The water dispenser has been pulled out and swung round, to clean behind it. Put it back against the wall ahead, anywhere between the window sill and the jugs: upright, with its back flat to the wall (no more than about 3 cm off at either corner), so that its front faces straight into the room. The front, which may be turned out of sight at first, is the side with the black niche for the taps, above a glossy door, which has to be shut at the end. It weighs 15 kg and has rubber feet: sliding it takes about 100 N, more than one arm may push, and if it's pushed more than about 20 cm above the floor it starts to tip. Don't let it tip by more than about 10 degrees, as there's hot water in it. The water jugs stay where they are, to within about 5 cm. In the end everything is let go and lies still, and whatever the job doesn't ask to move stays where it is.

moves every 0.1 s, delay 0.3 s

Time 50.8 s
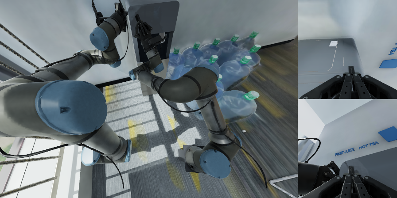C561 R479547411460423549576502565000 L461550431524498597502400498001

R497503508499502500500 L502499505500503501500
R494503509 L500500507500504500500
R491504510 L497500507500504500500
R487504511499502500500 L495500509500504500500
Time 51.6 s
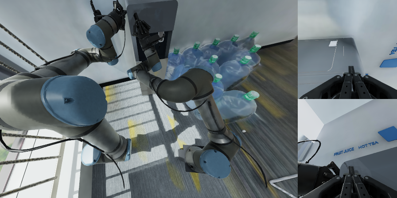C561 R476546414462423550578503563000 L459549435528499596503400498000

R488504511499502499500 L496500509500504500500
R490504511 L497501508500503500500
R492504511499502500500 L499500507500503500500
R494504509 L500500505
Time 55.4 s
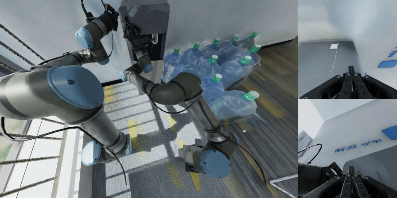C561 R463549415463423552581501559000 L447552438535496594501400496000

R500503504 L503500501
R500503504 L502501501
R501503504 L502501501
R501503504 L502501501
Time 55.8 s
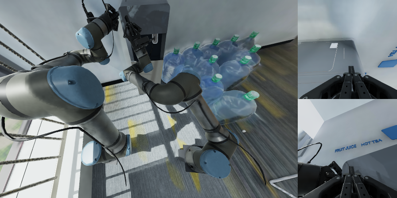C561 R463549416463423552581501559000 L448551438535496594501400496001

R500502504 L503501501
R500500500 L500500500
hold
R500501499
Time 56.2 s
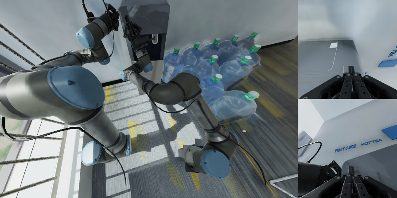C561 R463549416463423552581501559000 L449551438535496594501400496000

hold
hold
hold
hold
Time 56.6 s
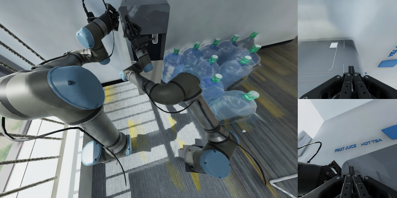C561 R463549416463423552581501559000 L449551438535496594501400496001

R501499500501501494500 L494497505502494498500
R502499499501501489500 L487494510503487496500
R510502497502502480500 L474488512506477491500
R516505494502502476500 L466483511509472488500
R531513489501501476500 L462478498512471483500
R541518486500499480500 L463476487514474480500
R558522486497497492500 L474474475515484481500
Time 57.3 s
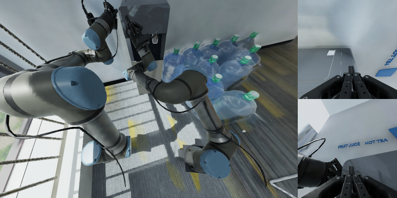C561 R464549415451430552581486558000 L442548441516489598495401490000

R567520487496495502500 L485474471515493485500
R573518493494493517500 L506475471511507494500
R575515498493492525500 L520475472508515501500
R569513504493489531500 L534482475504522510500
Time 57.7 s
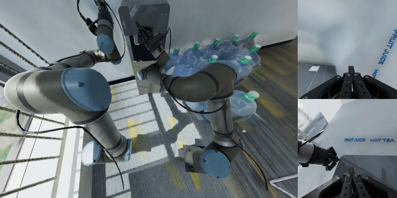C561 R481556410437442551575471559000 L430539436483472595478407469000

R564514506494487532500 L540487475503523514500
R557514507495485532500 L546496474502523518500
R555514507496484532500 L548501472502522520500
R550514508496481531500 L550508469503522523500
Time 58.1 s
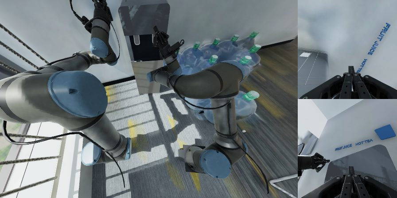C561 R507560409452428550572500569000 L438531426503464593474410465000

R547514508497479530500 L550511467505521525500
R542512511496477528500 L550516466509520527500
R539509514496477526500 L550518466511518528500
R531502520494477522500 L548520471516515528500
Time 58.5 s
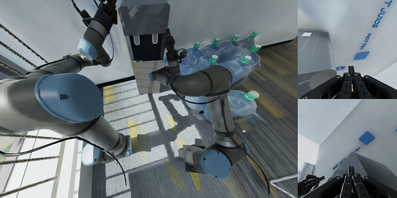C561 R527565411474415545549529582000 L456532415539467586490406468000

R525497524493478518500 L547520477519512528500
R514487530489479512500 L546517488525507525500
R508481533487481508500 L544514496527503523500
R499474536483484502500 L544512508530497519500
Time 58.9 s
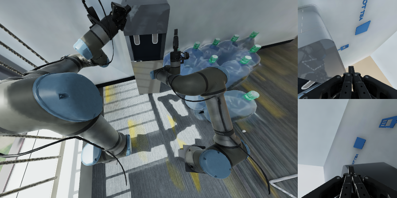C561 R540566416489412545511544589000 L475538403567473569514413453000

R494470536482486498500 L543509515531493517500
R488472535478488493500 L544507523531488513500
R485475533477490491500 L543506526531485511500
R483482528475491488500 L544507528529480509500
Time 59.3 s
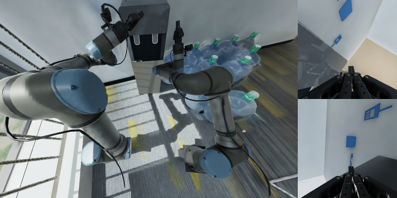C561 R541559429484420558486560579000 L491543402576472559535442426001

R482487524474490487500 L543507527528478507500
R484496514474490486500 L539509523523477504500
R486501507476491486500 L535510519520477502500
R490506500482493489500 L526511512513481501500
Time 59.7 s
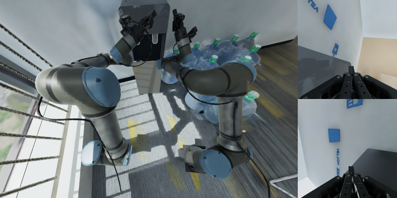C561 R535551441467444576486582555000 L507545412568459560557479421000

R493506498486494492500 L520510508510484500500
R497504498492497496500 L509506504504492500500
R500501499497499498500 L505503502502497500500
hold
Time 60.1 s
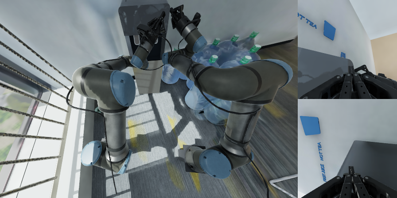C561 R530551443451473583496596528000 L519549418552446566577498437000

hold
R501502501
R501502501
R501502501
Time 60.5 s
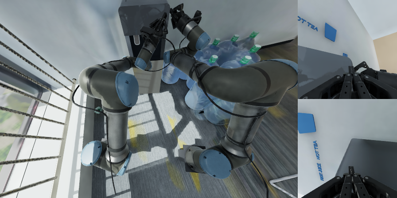C561 R529551442449478583498597524000 L520550418549444567580500440000

R500502501
hold
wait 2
R499500500 L500501501
R498500500 L499501502
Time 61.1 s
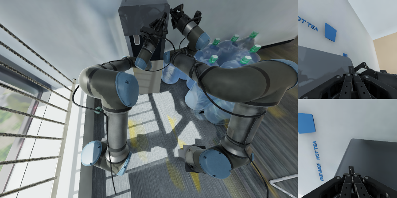C561 R530552443449478583498597524000 L520550418549444567580500440000

R498500500 L499500502
R497500500 L500500502
R496500500 L501500502
R496500500 L501500502
R497499499 L500500502
R497499499 L500500503
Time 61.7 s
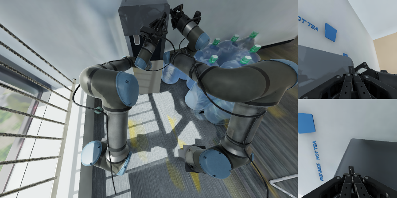C561 R529552443449479583498597524000 L520550419549444567580500440000

R497499499 L500501502
R497499499 L500500502
R497499499 L500500502
R497499499 L500500503
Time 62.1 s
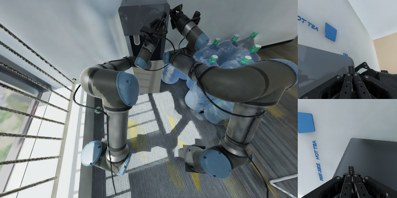C561 R528552443449479583498597524000 L520550420549444567580500440000

R497499499 L500501502
R500500500 L500500500
hold
L500500499
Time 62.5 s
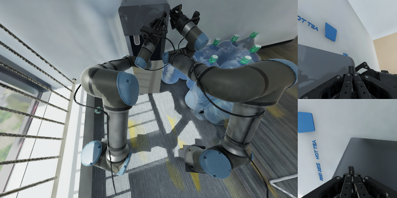C561 R528552443449478583498597524000 L520549420549444566580500440000

L500499498
L500499497
L500498497
L500498498
L501498498
R499500500 L501499499
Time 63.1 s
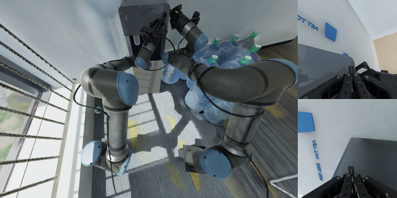C561 R527552443449478583498597524000 L520550420549444567580500440000

R498500500 L501499499
R497500500
R496500500
R496500500
R500500500
hold
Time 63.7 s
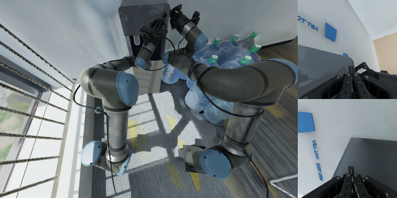C561 R527552443449478583498597524000 L520549420549444567580500440000

R501500500
hold
hold
hold
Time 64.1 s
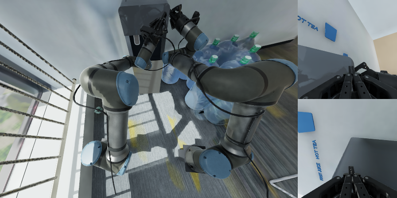C561 R527552443449478583498597524000 L520549420549444567580500440000

hold
L500500501
L499500502
L499499503
R500500501 L499500503
R500499502 L500501504
R500499503 L500502504
R499499503 L500501505
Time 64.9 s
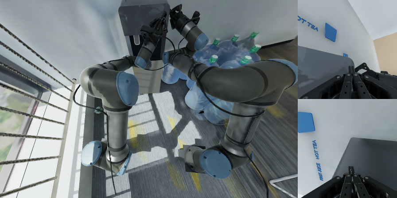C561 R528552443449478583498597524000 L520549420549444566580500440000

R498500503 L499502505
R497499503 L498502506
R500500500 L500500500500500500500
R500500500 L500500500
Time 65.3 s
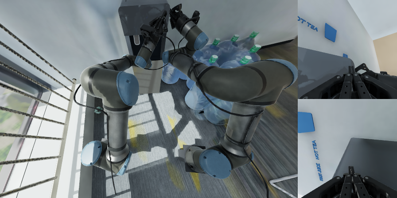C561 R527552444449478583498597524000 L520548421550444566580500440000

L499502494
L502503491
L502502493
L502501497
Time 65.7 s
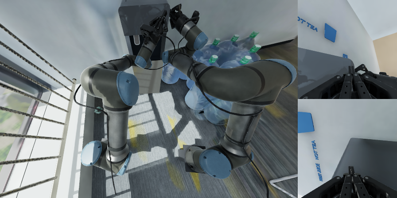C561 R527552444449479583498597524000 L521548420550444566580500440000

hold
hold
hold
hold
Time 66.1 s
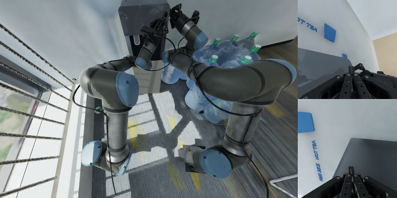C561 R527552444449478583498597524000 L521549418550444566580500440000

R502500496 L497503503
R505500492499500500500 L495505505499499500500
R504499493 L496505505
R502498497 L499504505
L500502504
L500502504
L500502504
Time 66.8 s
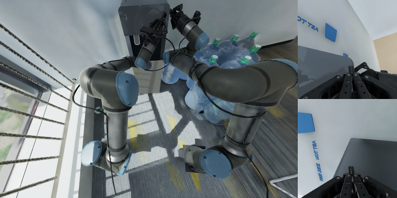C561 R528552443449479583498597523000 L520549419549444567581500441000

L500502504
R499499500 L500502505
R498499501 L500502505
R497499502 L500501505
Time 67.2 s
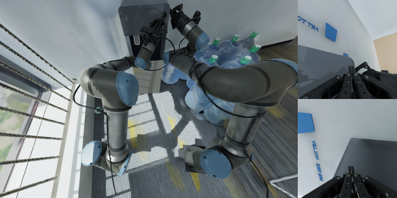C561 R528552443449479583498597523000 L520549420549444567581500441000

R496500503 L499502505
R496502503 L498502506
R496502503 L498502507498500500500
R496501503499500499500 L497502508
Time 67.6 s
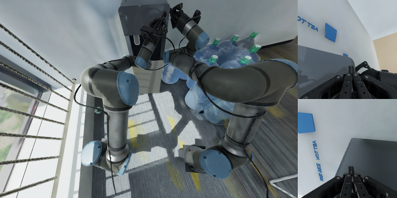C561 R528551443449479583498597523000 L520549421549444566580500441000

R495501503 L497502507
R495500503 L496501507
R494498502 L495501507
R493499502 L494501508
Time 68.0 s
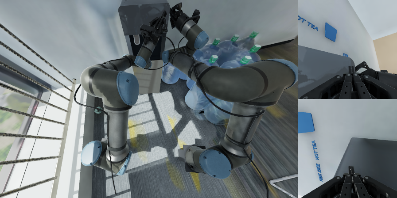C561 R527551444449480584499597523000 L520549421550444566580500440000

R492500502 L494501507498499499500
R492501501 L494501507
R492501500 L494502506
R492501499 L494502505
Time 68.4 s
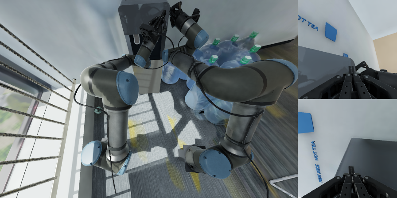C561 R527550445450480584499597523000 L519548422550444566580500440000

R491501499499499499500 L493502504
R491501499 L493502504
R491501499 L493502504
R491501498 L494502504
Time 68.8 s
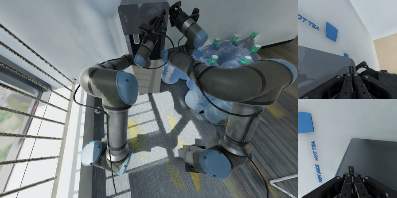C561 R526550445450480584499597523000 L519548423549444567580499440000

R491501498 L493501504500499499500
R492501500 L495501506
R493501501500498499500 L496502507499498499500
R500500500500500500500 L500500500500500500500
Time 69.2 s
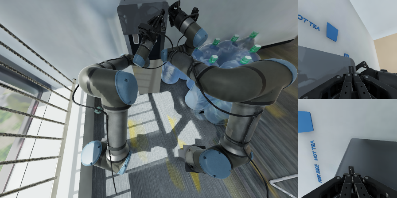C561 R525550445450481584499598522000 L517547423549444567580499440000

R500500500 L500500500
R500498499 L500501497
R496498498
R494497497 L500502499
